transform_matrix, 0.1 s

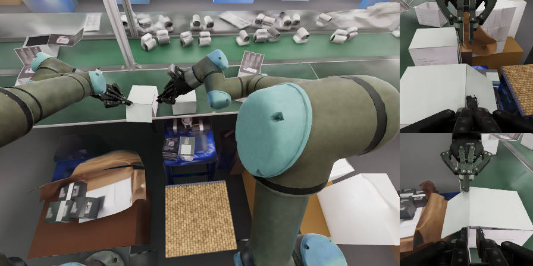R 618 104 140, 8 76 -65, 99 -11 0, 15. L 626 251 115, -9 -76 -64, -99 11 0, 0. Camera 74 9 737, 51 -8 -86, -10 -99 4
right matrix: 0.069 0.994 0.080 0.618 0.644 -0.105 0.758 0.104 0.762 -0.001 -0.647 0.140; gripper: 0.015
left matrix: -0.069 -0.994 -0.086 0.626 -0.636 0.110 -0.764 0.251 0.769 0.002 -0.640 0.115; gripper: 0.000

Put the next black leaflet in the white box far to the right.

right matrix: 0.068 0.994 0.083 0.620 0.642 -0.108 0.759 0.103 0.763 0.002 -0.646 0.143
left matrix: -0.072 -0.994 -0.084 0.615 -0.637 0.111 -0.763 0.252 0.767 -0.001 -0.641 0.107
